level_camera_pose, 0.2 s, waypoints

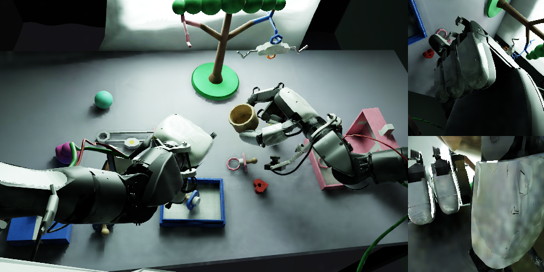R 160 603 450, -90 43 9, -8 4 -100, 54, tips 13 111 79, 13 31 85, 21 74 13, 40 72 5, 56 71 -7. L 23 591 297, 31 94 -12, 37 -1 93, 48, tips 24 -106 80, 27 -33 82, 20 -73 15, 36 -72 4, 53 -71 -8. Camera 702, 9 83 55, 99 -11 0
R540651363410543509492504400054t500500500i500500500m500500500r500500500l500500500 L506648324531594488537499593048t500500500i500500500m500500500r500500500l500500500

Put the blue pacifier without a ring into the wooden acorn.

R540651363410543509492504400007 L508649324531594487540500592054
